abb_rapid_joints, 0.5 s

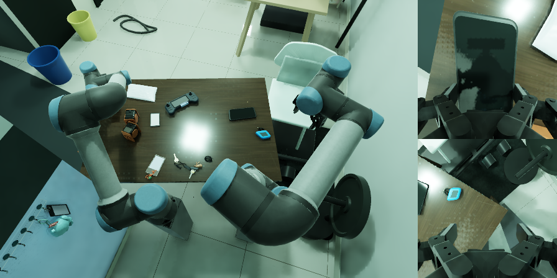R joints -203 -116 115 -90 -91 17, 320 -351 399, 0 -2 -100, -83 -55 1, 85. L joints -141 -40 74 -124 -90 3, 641 669 66, 0 0 -100, 34 -94 0, 76. Camera -196 17 1172, 47 2 -88, 3 -100 -1
T_ROB_R: MoveAbsJ [-203.5,-115.6,115.5,-90.1,-91.0,17.1], vmax, fine, tool0;
T_ROB_R: g_MoveTo 84.9;
T_ROB_L: MoveAbsJ [-141.3,-39.9,74.0,-124.0,-90.0,3.0], vmax, fine, tool0;
T_ROB_L: g_MoveTo 76.0;

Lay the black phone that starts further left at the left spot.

T_ROB_L: MoveAbsJ [-140.0,-46.2,82.1,-125.8,-90.0,-4.9], vmax, fine, tool0;
T_ROB_L: g_MoveTo 58.0;
